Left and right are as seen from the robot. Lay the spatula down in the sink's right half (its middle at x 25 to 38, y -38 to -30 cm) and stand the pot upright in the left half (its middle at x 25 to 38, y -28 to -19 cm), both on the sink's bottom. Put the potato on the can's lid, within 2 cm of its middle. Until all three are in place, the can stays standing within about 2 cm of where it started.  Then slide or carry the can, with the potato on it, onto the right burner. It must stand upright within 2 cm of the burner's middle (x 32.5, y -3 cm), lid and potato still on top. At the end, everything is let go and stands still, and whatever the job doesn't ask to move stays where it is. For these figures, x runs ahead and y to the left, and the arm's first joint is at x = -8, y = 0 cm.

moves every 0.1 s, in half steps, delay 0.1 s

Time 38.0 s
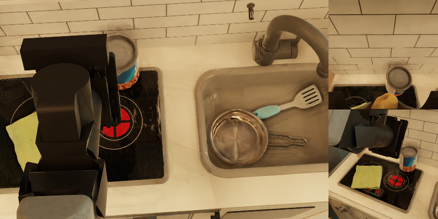C573 R476674312494554584600499507042

R535494571522498501490
R528498563519498499490
R522504554516498500490
R517516542512498500490
R510522531507498500490
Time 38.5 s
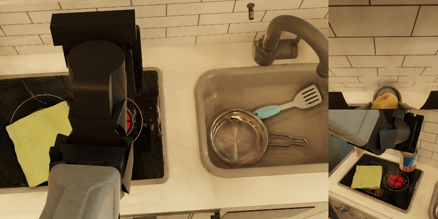C573 R483674322495547588600499506042

R505526526
R503524523
R502524520
R503524518
R502524517504502500490
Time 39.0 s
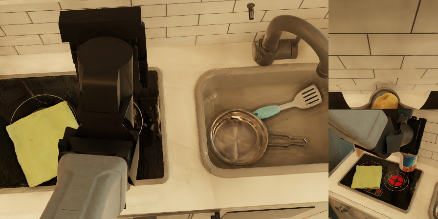C573 R484677324494547588600499507042

R502524517
R503520515
R501514514
R502510513
R502510513
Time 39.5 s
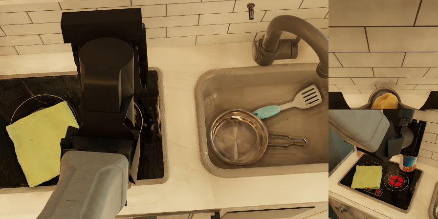C573 R484679324494547588600499507042

R502510513
R503510511
R502510508
R501506505
hold
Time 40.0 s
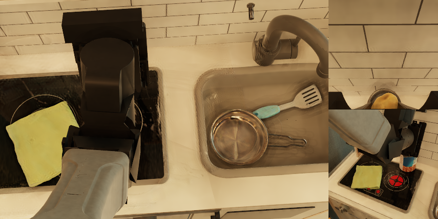C573 R484680326494546589600499507042

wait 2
R499502497
R499504497
R499504497
R499504497
R499504497
R500504496
R500504496
R502504497498500499534
R502504497498500499534
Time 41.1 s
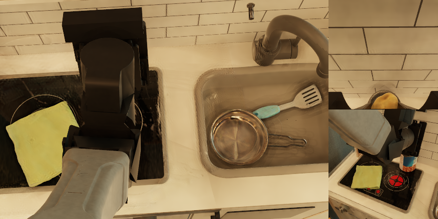C573 R484680326494545589600499507042

R499504497498500499533
R499504497498500499513
R500504496
R502502497
R502512497
R502522497
R502540501
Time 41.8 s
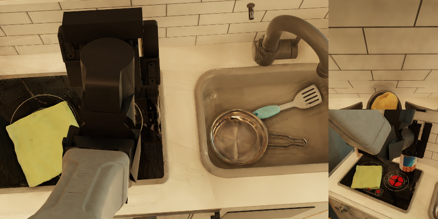C573 R484681326494545589600499507075

R501548503
R501540503
R501528505
R500518507507500500500
R500518507507500500500
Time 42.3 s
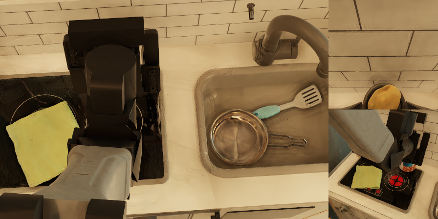C573 R484689327494547588600500507075

R501518503507500500500
R501516503
R500514500
R499516497503500499500
R499518495
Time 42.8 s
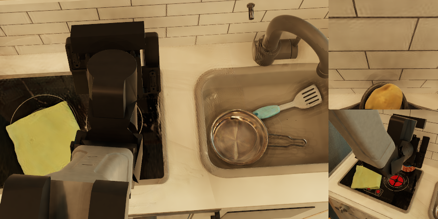C573 R484692328494545589600499507075

R499514495
R500510493
R501506494
R501504494
R500504493
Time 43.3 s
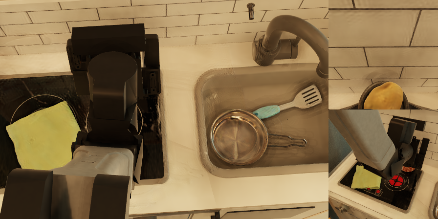C573 R484693328495545589600499506075

R500506493
R499504495
hold
hold
hold
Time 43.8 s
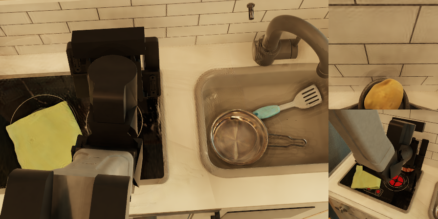C573 R484694327495545589600499506075

hold
hold
R501502498497500501460
R501502498497500501460
R500502500497500501460
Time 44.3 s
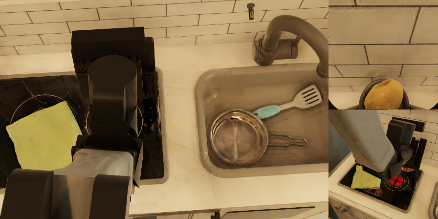C573 R484694327495545589600499506060

R498502499497498501460
R500498500497498501460
R499492502497500501460
R497484494
R497478489
R497476470500500500490
R495476453
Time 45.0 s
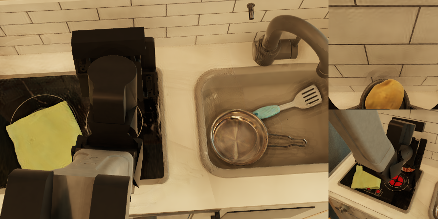C573 R484694326495545589600499506060

R494476439
R496474440
R495474441
R494472448507500500490
R494472466507500500490
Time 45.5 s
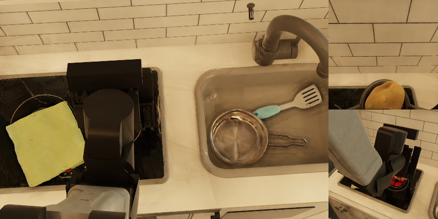C573 R483694312495548588600499506060

R496472475509500501490
R495472481509500501490
R495472481509500501490
R495478488509500501490
R496482495506500501490
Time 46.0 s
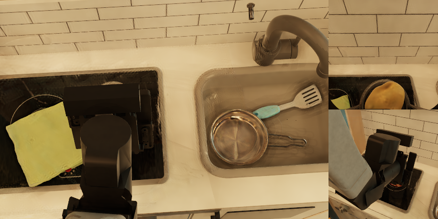C573 R483694306495547588600499506060

R495488497506500501490
R495490497
R495496497
R495500497502500501490
R496500500
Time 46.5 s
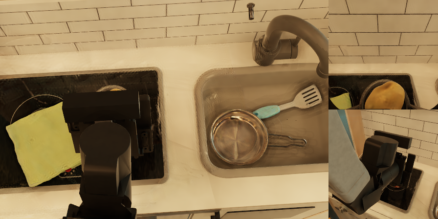C573 R483694306495546589600499506060

R496500500
R496500500
R496500500
R496500500
R496500500
R496500500
R496500500
R496500500
R496502500
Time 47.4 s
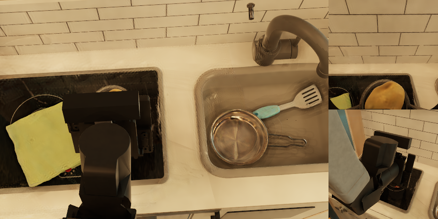C573 R483694306495545589600499506060

R497502498
hold
hold
hold
hold
R498502499500498500515
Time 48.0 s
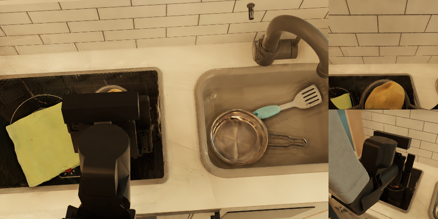C573 R483694306495545589600499506060

R498500499500498500515
R498500499500498500515
hold
R500496504
R501496503
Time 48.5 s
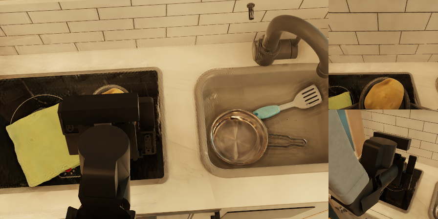C573 R483694305495546589600499506075

R501492491
R500486479
R502478453498500499500
R506460439500500500500
R508444431493500500500
R511448425481498501500
R510470439478498499500
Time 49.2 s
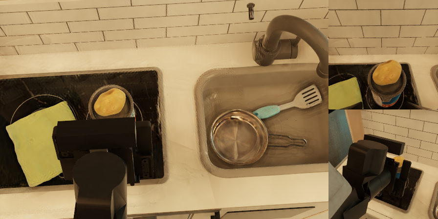C573 R482688294495548588600500506075

R511476430464498498500
R510482416450498498500
R514456432457498498500
R518430462473498498500
R515444479483498497500
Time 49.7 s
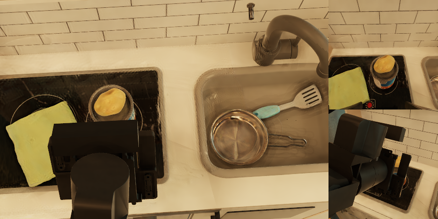C573 R484677286496560580600500506075

R511464481488498497500
R507482481489498498500
R507484488494498499500
R508476498
R509470505
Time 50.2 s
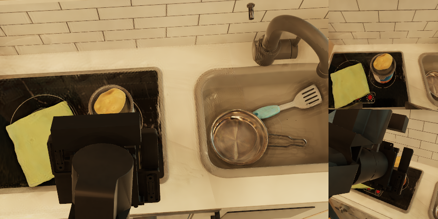C573 R484677282495566575600500506075

R508466510505500499500
R508466510508500498500
R506470510508500498500
R504484505
hold
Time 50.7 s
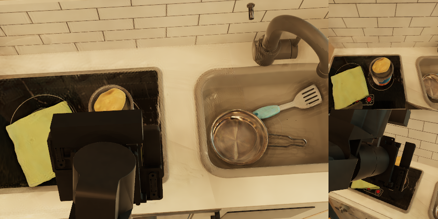C573 R485672284496563577600499506075

R501504498
hold
hold
hold
hold
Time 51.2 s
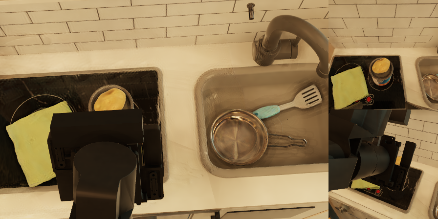C573 R485673283496564577600499506075

hold
hold
hold
hold
hold
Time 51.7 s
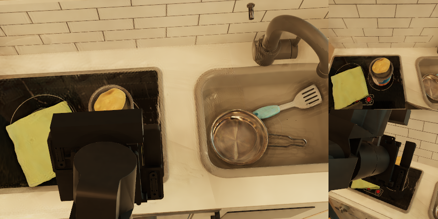C573 R485673283496564577600499506075

hold
hold
hold
hold
hold
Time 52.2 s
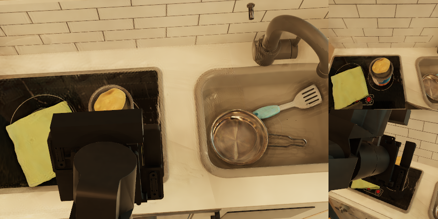C573 R485673283496564577600499506075

done
